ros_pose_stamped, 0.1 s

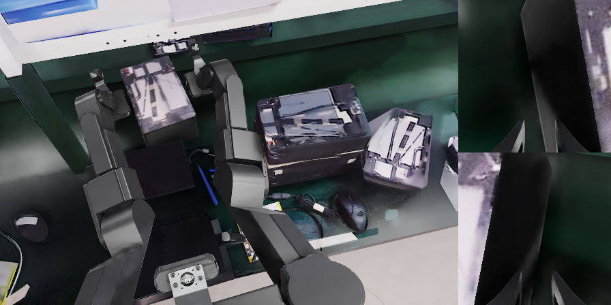R 818 -122 58, 44 40 -80, 28 -91 -29, 23. L 792 83 62, 43 -33 -84, -5 -94 34, 23. Base. Camera 56 -23 992, 48 -14 -87, -27 -96 0
right_pose: {position: {x: 0.8175, y: -0.1220, z: 0.0576}, orientation: {x: -0.944, y: -0.101, z: -0.255, w: 0.183}}
right_gripper: {position: 0.0225}
left_pose: {position: {x: 0.7916, y: 0.0833, z: 0.0617}, orientation: {x: 0.960, y: 0.014, z: 0.222, w: 0.173}}
left_gripper: {position: 0.0229}
base: {forward: 0.0000, left: 0.0000, turn_left: 0.000}

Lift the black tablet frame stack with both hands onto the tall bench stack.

right_pose: {position: {x: 0.8186, y: -0.1217, z: 0.0548}, orientation: {x: -0.943, y: -0.100, z: -0.259, w: 0.184}}
right_gripper: {position: 0.0236}
left_pose: {position: {x: 0.7922, y: 0.0834, z: 0.0585}, orientation: {x: 0.959, y: 0.014, z: 0.224, w: 0.173}}
left_gripper: {position: 0.0243}
base: {forward: -0.0001, left: 0.0000, turn_left: 0.000}
